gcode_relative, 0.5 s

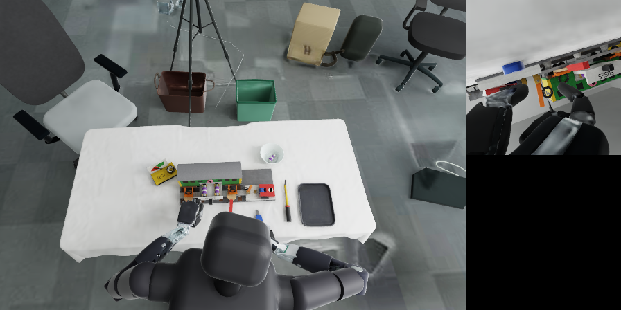R 253 -106 44, 87 40 -28, -32 90 29, 38, tips 17 12 127, 21 79 147, 6 39 86, -11 34 83, -29 33 81. L 317 135 78, 66 -13 -74, 75 13 65, 0, tips -35 23 127, -30 58 142, -11 34 85, 6 36 82, 22 39 80. Camera -10 -12 1197, 46 2 -89, 7 -100 2

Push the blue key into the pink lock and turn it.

T1 G91 G1 X24.3 Y-22.4 Z-23.7 A-15.7 B-0.6 C-1.1 S45.8
